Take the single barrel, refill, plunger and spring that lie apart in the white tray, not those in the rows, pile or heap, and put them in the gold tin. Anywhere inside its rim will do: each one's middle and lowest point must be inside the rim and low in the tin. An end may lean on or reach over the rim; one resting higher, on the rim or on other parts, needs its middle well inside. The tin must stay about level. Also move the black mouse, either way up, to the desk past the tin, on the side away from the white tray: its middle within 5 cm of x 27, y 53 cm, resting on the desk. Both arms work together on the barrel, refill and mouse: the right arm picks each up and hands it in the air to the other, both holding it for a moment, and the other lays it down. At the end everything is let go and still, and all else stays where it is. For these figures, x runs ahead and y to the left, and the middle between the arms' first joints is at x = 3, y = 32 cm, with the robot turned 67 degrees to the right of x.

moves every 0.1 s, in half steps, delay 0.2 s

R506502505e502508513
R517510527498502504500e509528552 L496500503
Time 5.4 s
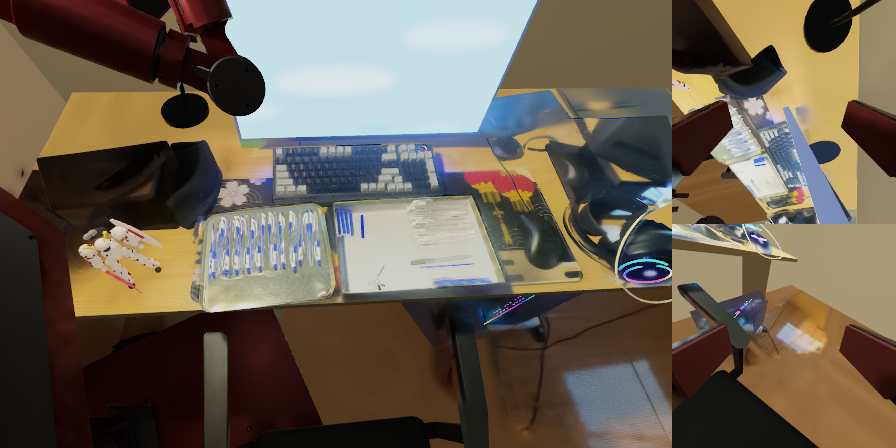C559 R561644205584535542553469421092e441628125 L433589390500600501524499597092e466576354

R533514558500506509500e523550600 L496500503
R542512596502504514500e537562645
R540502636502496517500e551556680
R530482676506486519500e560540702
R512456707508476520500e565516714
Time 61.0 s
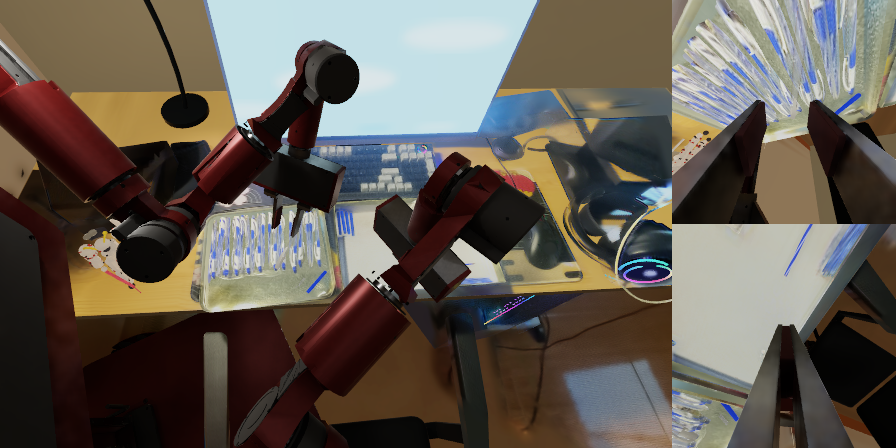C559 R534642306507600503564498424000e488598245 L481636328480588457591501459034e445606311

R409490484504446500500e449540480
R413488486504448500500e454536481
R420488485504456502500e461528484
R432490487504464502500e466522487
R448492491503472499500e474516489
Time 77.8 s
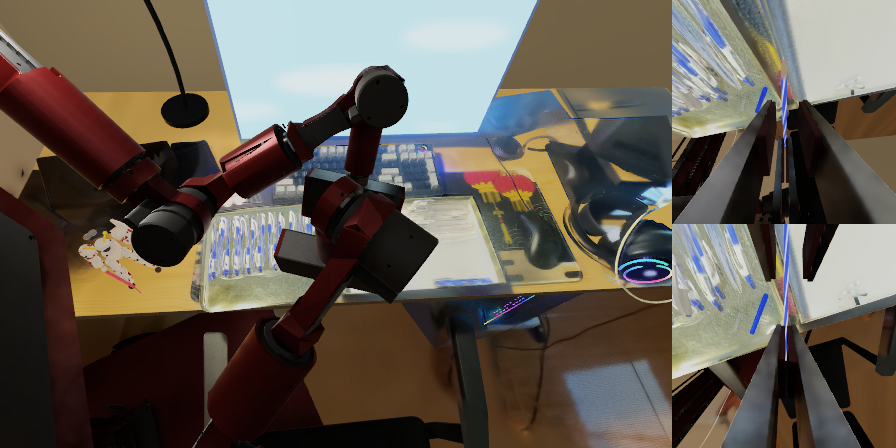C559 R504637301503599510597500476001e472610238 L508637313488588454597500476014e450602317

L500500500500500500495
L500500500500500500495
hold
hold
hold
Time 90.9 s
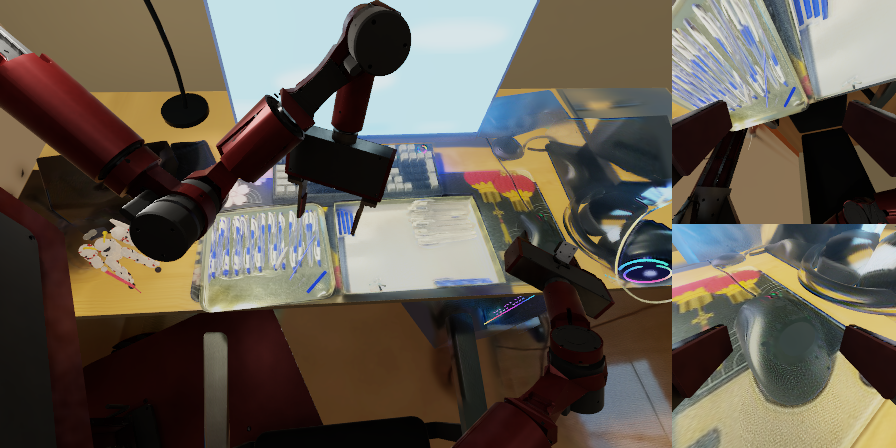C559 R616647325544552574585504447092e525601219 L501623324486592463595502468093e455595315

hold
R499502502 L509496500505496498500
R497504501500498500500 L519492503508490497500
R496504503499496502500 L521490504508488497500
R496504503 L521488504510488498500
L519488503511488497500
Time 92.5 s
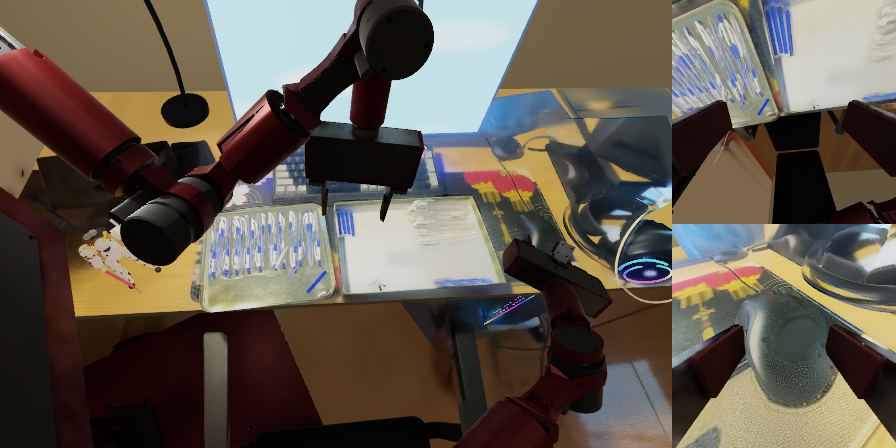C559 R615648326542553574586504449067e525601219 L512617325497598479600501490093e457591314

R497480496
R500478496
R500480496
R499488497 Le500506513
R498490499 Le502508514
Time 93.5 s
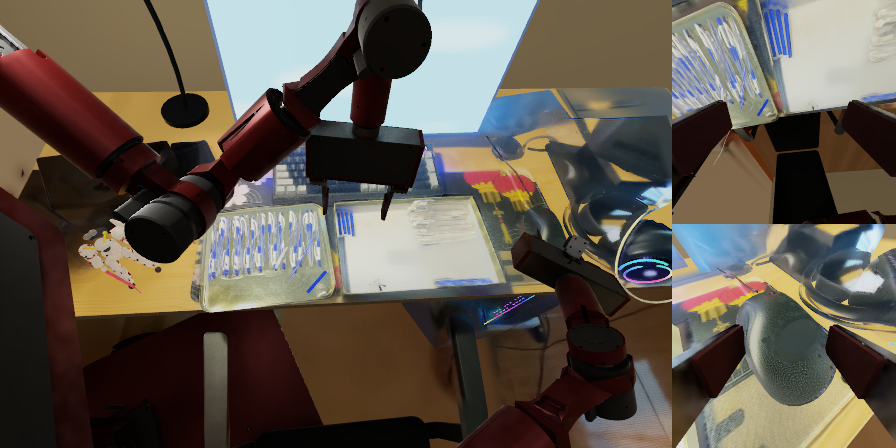C559 R614639324542553574586504449067e524603218 L512616326498598479599500490093e457591315

R501490498
R501490498
R499492497
R498492499 Le501506512
R500494500 Le502506514
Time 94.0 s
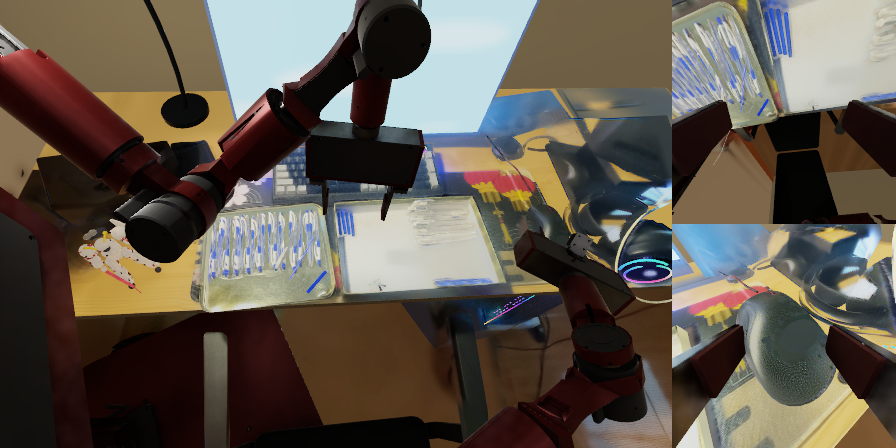C559 R614636324542552574586504449067e523603218 L512616325498598479599500490093e457592316

R500494500
R499494497
R501496498
R500496500
R500496500
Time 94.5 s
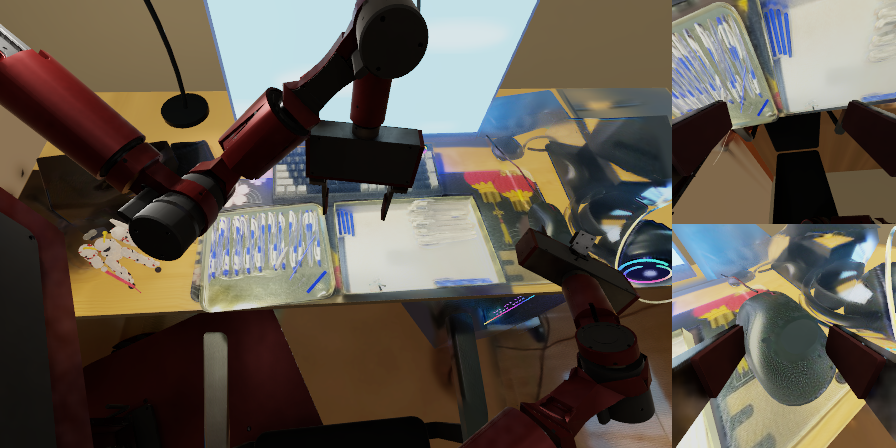C559 R614635324542552574586504449067e523604218 L512617326498598479599500490093e457592317

R498496499
R498496499
R501494498
R500494500e494498508
R500494500e493498510
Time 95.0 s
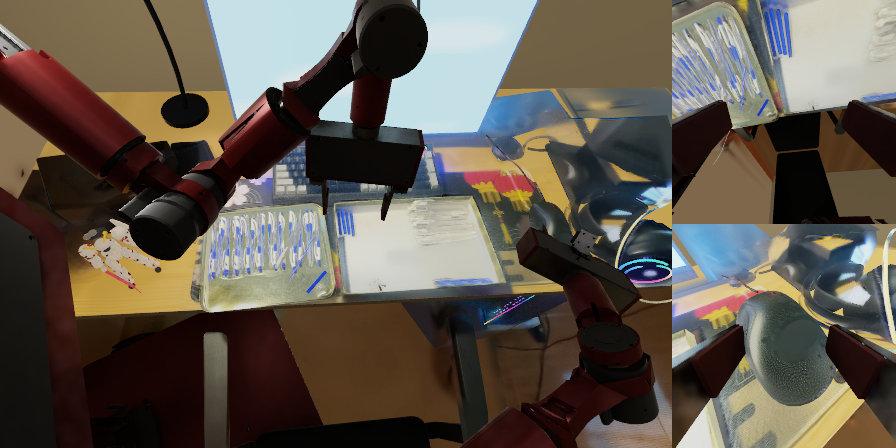C559 R614634324542553574586504449067e523604218 L512617326498598479599500490093e457592317

R497496501
R500496500
R500496500 Le501504512
Le501504512
hold
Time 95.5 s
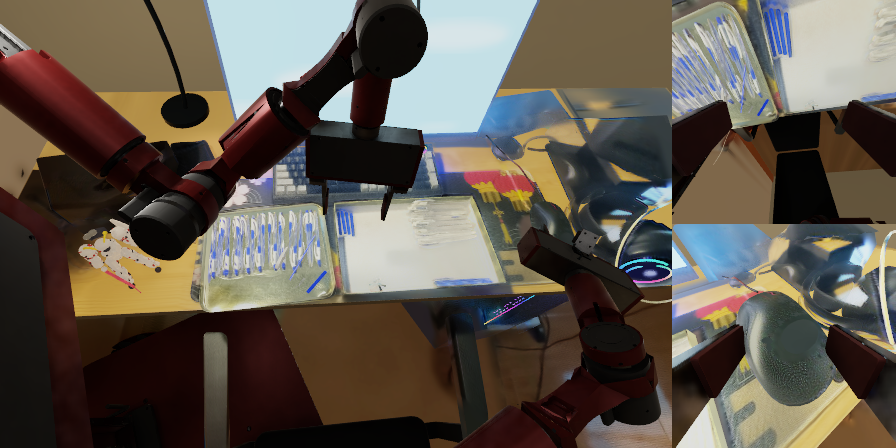C559 R614633323542553574586504449067e522604219 L512616325498598479600500490093e457593317

hold
hold
hold
R496500498e498502499
R489502494496500498490e494510495
R478502491e487520491
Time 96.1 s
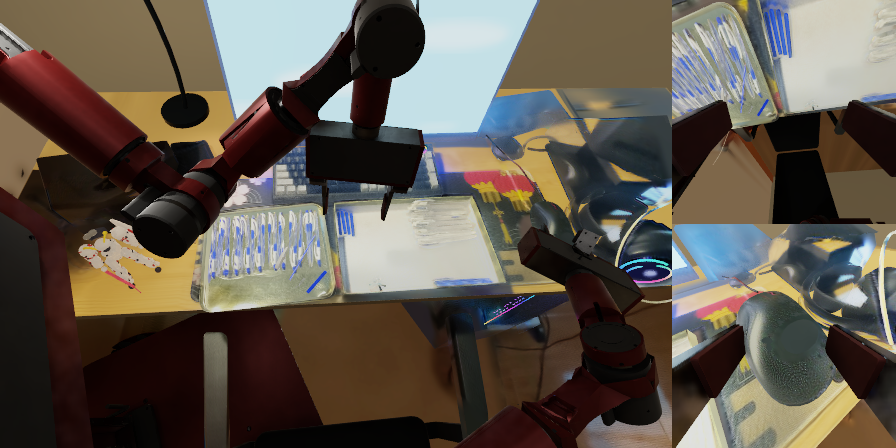C559 R614632323542553574586504449067e521605219 L512616326498598479600500490093e457593318

R464502491495502497490e478530486
R446506490491502495490e472540481
R430504491491500495490e465544477
R410504491491500495490e457550473
R388502494493500496490e453552469
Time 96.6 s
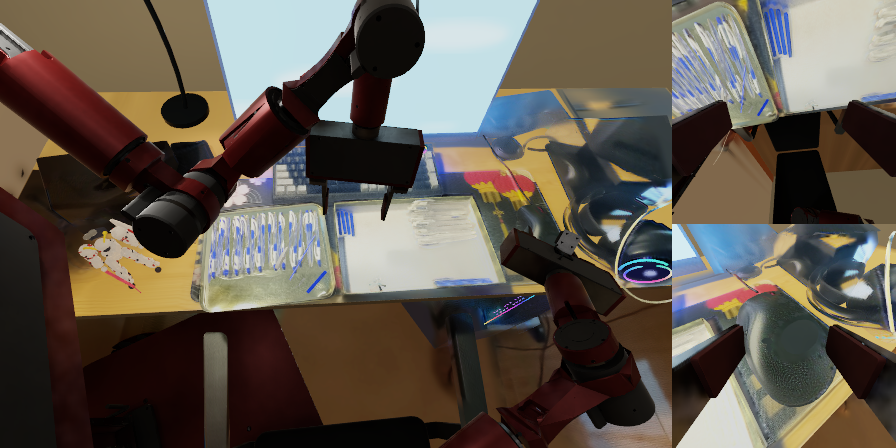C559 R602633321544556571585499448067e515613215 L512616326498598479599500490093e457593318

R369502497494498495490e449554464
R352502495496498495490e446552461
R342498492e446548461
R329496490503498499490e444546460
R327492487504496500490e442542459
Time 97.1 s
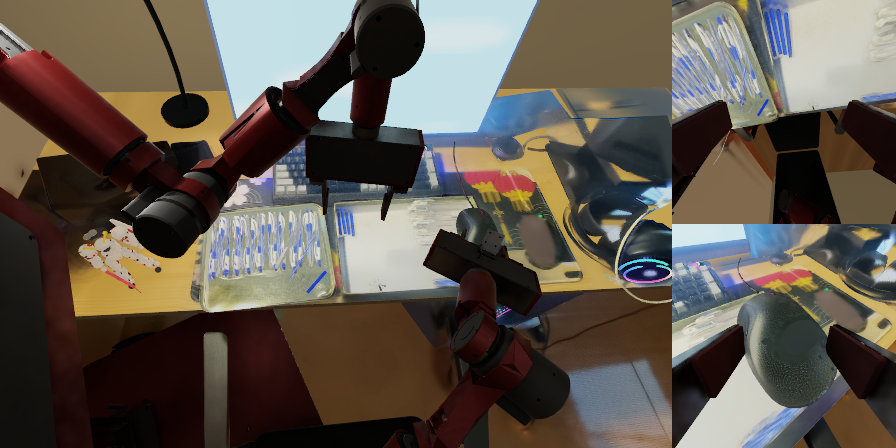C559 R566632320545557568585495448067e502626206 L512616326498598479599500490093e457593318

R330492480505496503490e446536461
R341488476507496504490e451530463
R360488475509496505490e457524466
R384488476509496505490e465518473
R414490478504498505490e474512480
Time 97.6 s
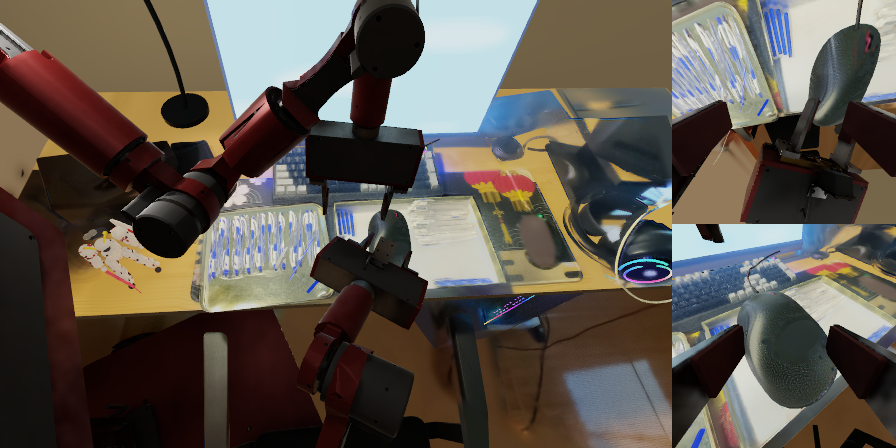C559 R523629315541554573587500450067e490634197 L512616326498598479599500490093e457593318

R453494487503498504490e485506490
R484498496e494502495
R496500498
hold
hold
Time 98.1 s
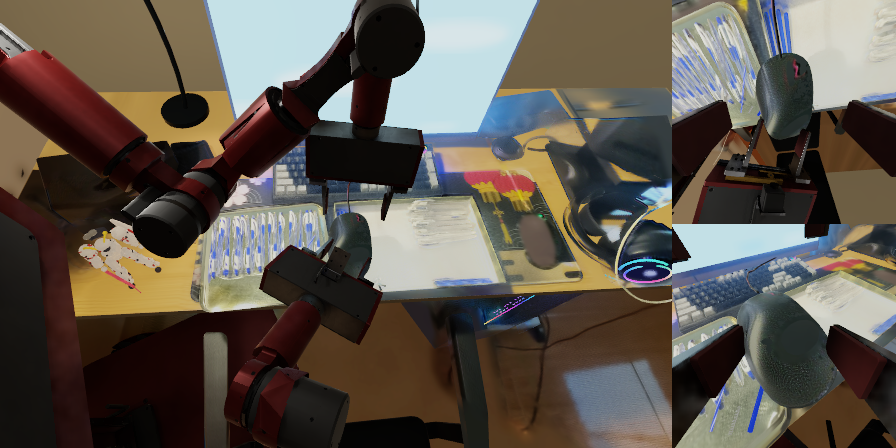C559 R511628312539553575588503452067e485637193 L512616326498598479599500490093e457593318

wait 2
L500508500
L499516497500498500500
L497520496
L497522496500498500500
L499522497
L499520497500498500500
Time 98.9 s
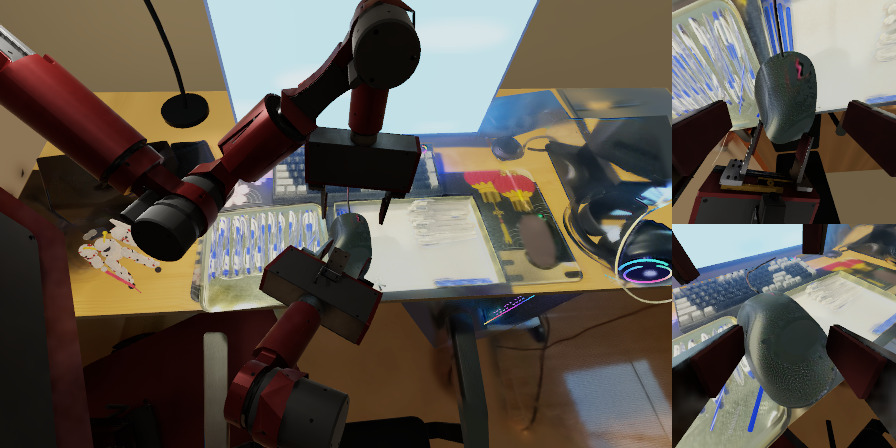C559 R511628312539553575588504452067e485637193 L512620325498598479600500491093e455595318

L498512499
L499512497
L499514497
L499514497
L501512498
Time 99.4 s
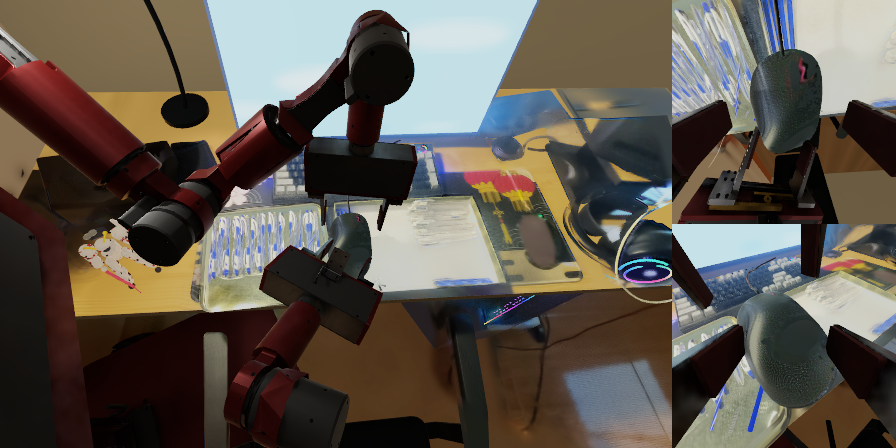C559 R511628312539553575588504452067e485637193 L512624324498598479600500492093e454598317

L498512499
L498512499
L501510498
L501508498
L501508498
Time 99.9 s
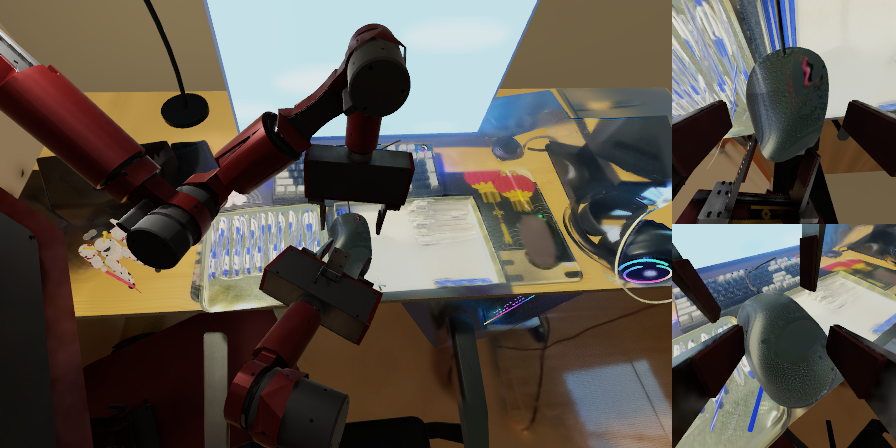C559 R511628312539553575588504452067e485637193 L512627324498598478600500492093e452600317

L498508499e497508510
L498506499e497508510
L500506500
L501506498
L500504500
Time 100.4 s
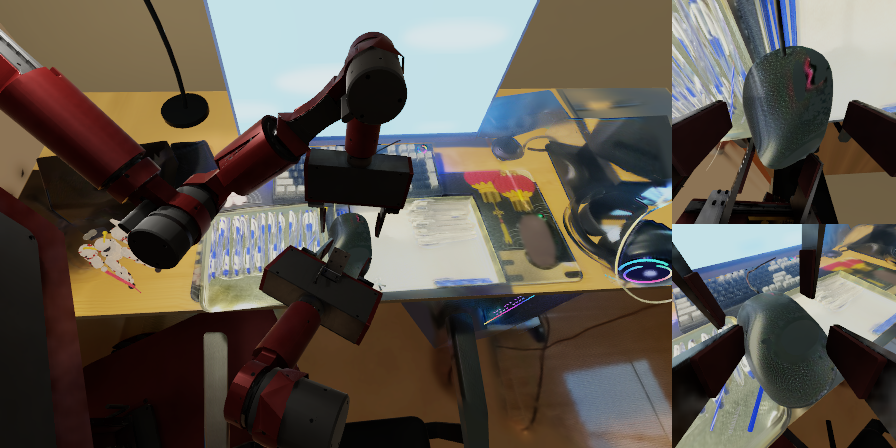C559 R511628312539553575588504452067e485637193 L512629324498598479600500492093e452601318

L500504500
L500504500
L501506498
L501506498
L498504499
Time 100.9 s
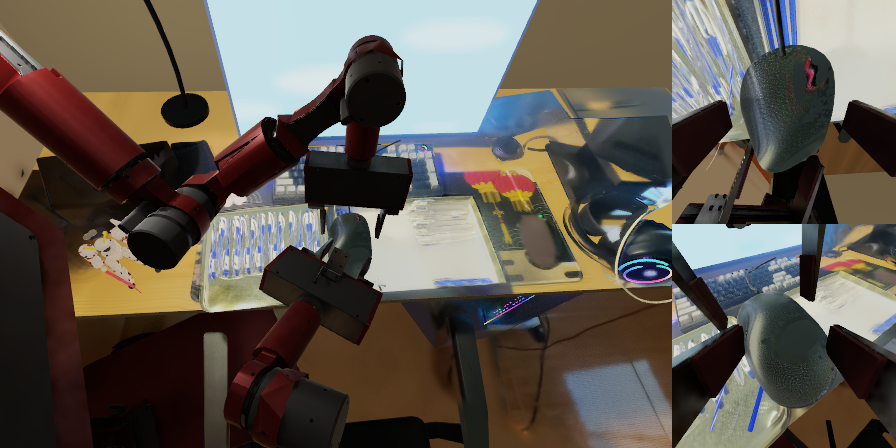C559 R511628312539553575588504452067e485637193 L512630323498598479600500492093e451602318

L498504499
L500506500
L501504498
L500504500
L500504500500498500460
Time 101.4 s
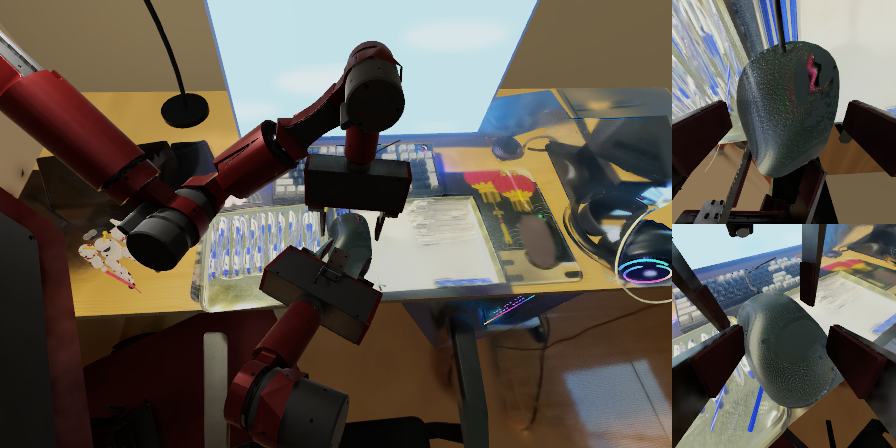C559 R511628312539553575588504452067e485637193 L512631323498598479600500492093e451602318

L500502500500500500460
L500500500500500500460
L500500500500500500460
L500500500500500500460
L500500500500500500460
